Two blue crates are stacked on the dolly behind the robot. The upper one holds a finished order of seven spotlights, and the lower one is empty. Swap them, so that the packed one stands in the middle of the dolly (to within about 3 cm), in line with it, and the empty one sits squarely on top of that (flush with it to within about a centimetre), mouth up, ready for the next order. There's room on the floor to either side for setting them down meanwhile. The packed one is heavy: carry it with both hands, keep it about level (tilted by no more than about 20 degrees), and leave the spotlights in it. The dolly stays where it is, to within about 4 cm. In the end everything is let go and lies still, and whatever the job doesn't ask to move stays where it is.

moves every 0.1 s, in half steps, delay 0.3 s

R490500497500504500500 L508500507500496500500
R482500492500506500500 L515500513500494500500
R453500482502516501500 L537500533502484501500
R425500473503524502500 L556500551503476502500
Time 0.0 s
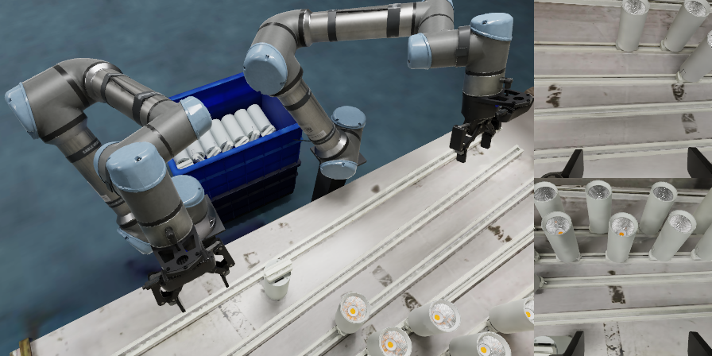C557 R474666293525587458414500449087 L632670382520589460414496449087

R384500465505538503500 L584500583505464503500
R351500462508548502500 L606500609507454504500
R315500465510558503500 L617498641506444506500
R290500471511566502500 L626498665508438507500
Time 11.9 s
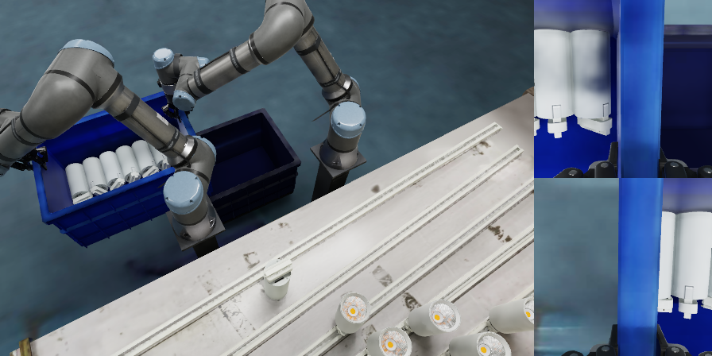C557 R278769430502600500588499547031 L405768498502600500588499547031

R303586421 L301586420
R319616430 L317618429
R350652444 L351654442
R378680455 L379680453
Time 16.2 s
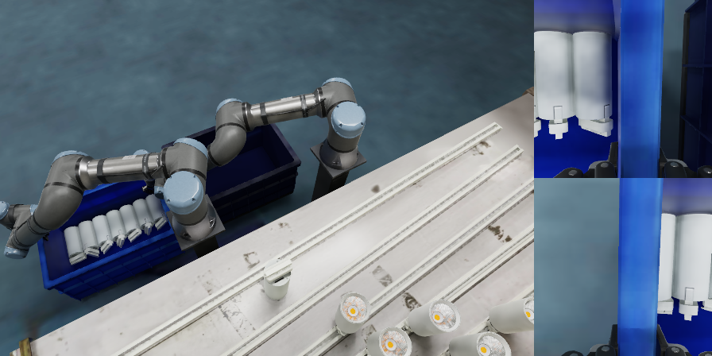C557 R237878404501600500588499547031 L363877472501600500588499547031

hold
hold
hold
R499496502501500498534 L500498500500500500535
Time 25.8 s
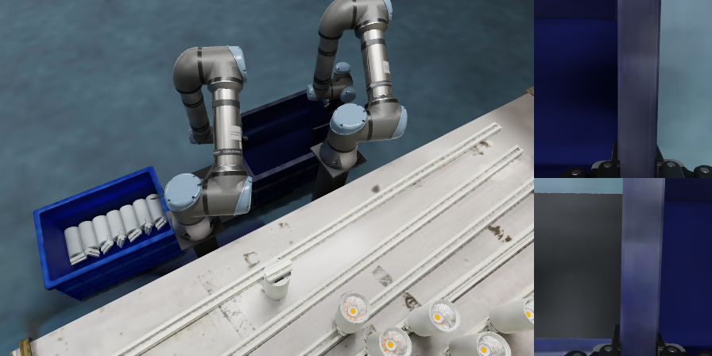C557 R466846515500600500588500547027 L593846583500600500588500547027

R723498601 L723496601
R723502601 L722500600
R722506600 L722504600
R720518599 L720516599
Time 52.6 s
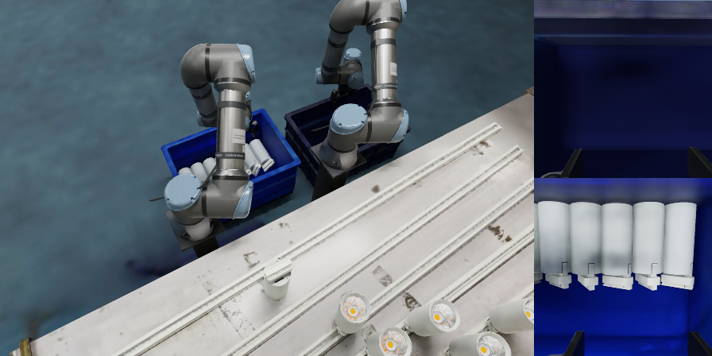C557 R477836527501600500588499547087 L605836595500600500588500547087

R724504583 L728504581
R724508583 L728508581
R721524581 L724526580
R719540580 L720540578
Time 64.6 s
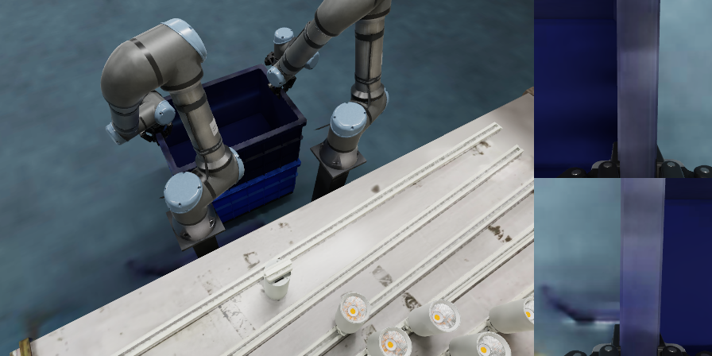C557 R390779477500600499588501548027 L517779547501600500588500548027

R502508501 L496504500
R502508501 L496504500
R500500500 L500500500
hold
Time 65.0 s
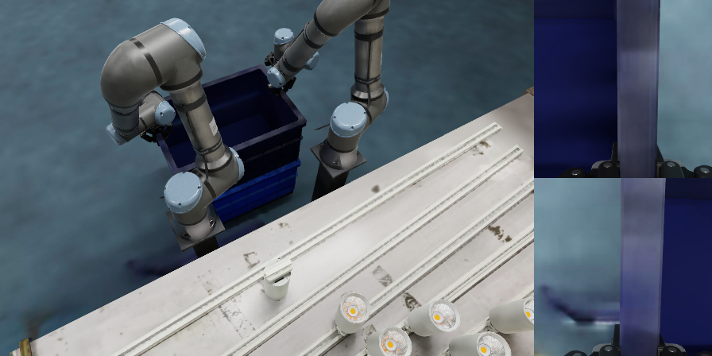C557 R390780477499600499588501548027 L517779547501600500588500548027

L503498499
hold
hold
hold
hold
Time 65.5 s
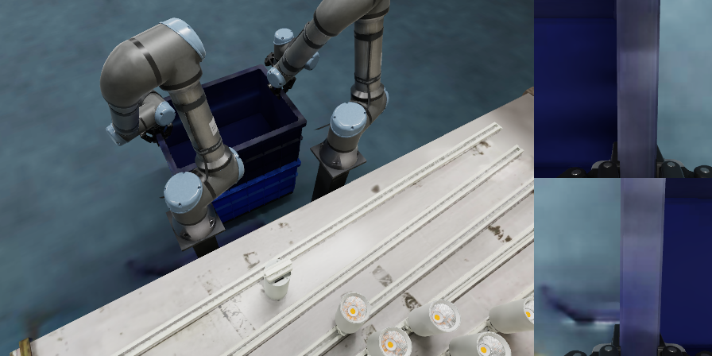C557 R390780477500600499588501547027 L517779547501600500588500548027

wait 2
R499500502500500500538 L500498500500500500539
R499500502500500500538 L500498500500500500539
R499492502500500500538 L500490500500500500539
R499484502500500500538 L500482500500500500539
R501460498500500500529 L499458502500500500538
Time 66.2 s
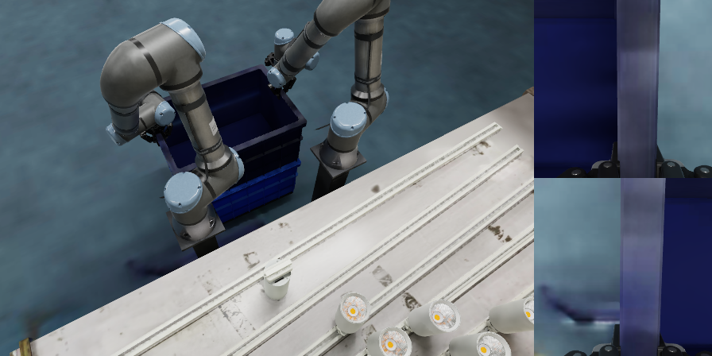C557 R390780477500600499588500547027 L517779547500600500588500548027

R502438497500500500515 L499436502500500500522
R502406497 L499406502502500501508
R502380497501498498500 L499384502
R502374497501498498522 L499378502502500501522
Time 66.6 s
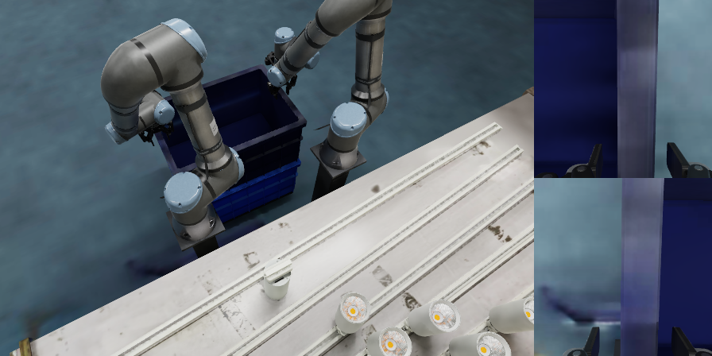C557 R390778478500600500588500547065 L517777547500600499588500548062

R502376497501498498522 L499378502500500500522
R502400497500498500522 L500400500500500500522
R502424497498500499522 L500422500500500500522
R502452497498500499507 L500448500500500500514
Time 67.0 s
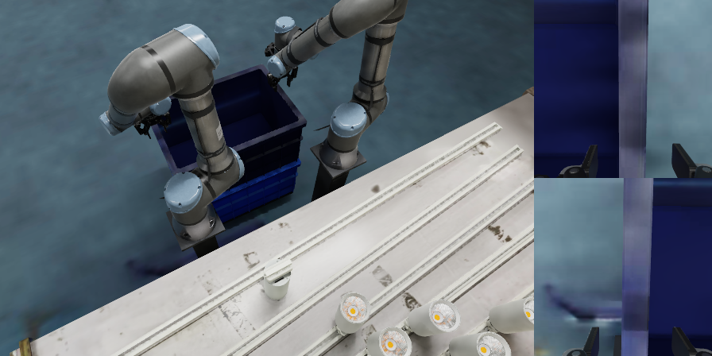C557 R389763478500600500588500548066 L517763547500600500588500548066

R502472497 L500470500
R502486497 L497484501
R502494497 L497492501
R502498497 L497496501
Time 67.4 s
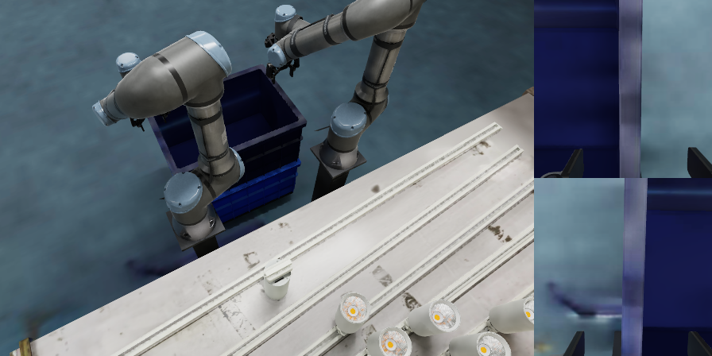C557 R389754478500600500588500548087 L517755547500600500588500548087

hold
hold
hold
hold
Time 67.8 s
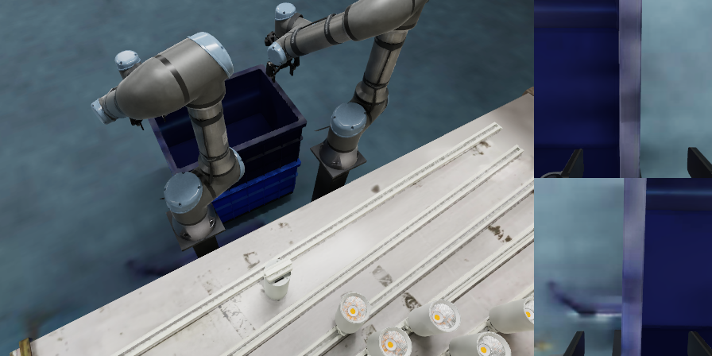C557 R390753477500600500588500548087 L517754547500600500588500548087

hold
hold
hold
hold
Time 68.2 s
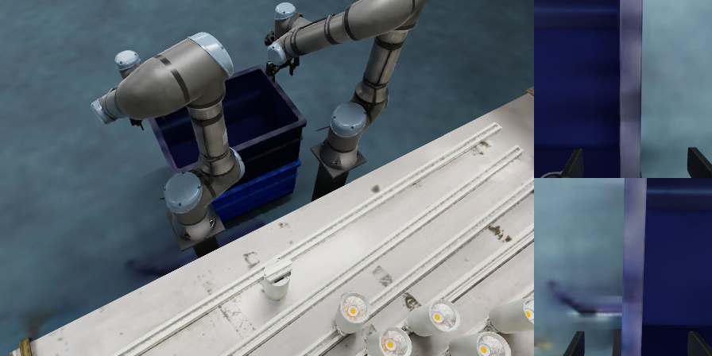C557 R390753477500600500588500548087 L517753547500600500588500548087

hold
hold
hold
hold
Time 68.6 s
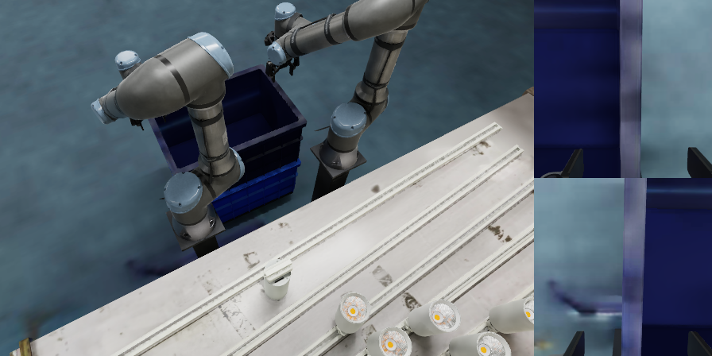C557 R390754477501600500588500548087 L517753547500600500588500548087

hold
hold
hold
hold
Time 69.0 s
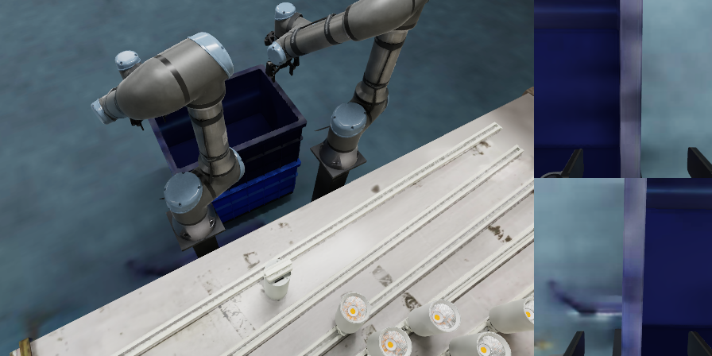C557 R390754477500600500588500548087 L517753547500600500588500548087

done
